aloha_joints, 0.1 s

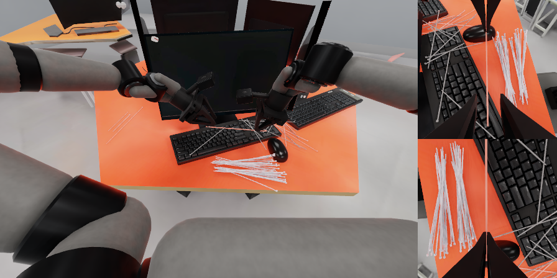R joints -54 57 -47 -135 7 65 -71, 438 -91 131, 2 26 -96, 100 -9 0, 1. L joints 29 137 52 -127 90 -4 -52, 449 55 154, -8 -78 -62, -100 10 1, 27. Torso joints 477. Base. Camera 64 61 466, 70 1 -72, 1 -100 -1
[0.512, 2.397, 0.913, -2.219, 1.576, -0.074, -0.906, 0.29, -0.943, 0.991, -0.822, -2.351, 0.121, 1.138, -1.237, 0.01, 0.477, 0.000, 0.000, 0.000]

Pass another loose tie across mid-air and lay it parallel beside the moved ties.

[0.525, 2.414, 0.926, -2.216, 1.584, -0.080, -0.889, 0.30, -0.943, 0.991, -0.822, -2.351, 0.121, 1.138, -1.237, 0.00, 0.477, 0.000, 0.000, 0.000]
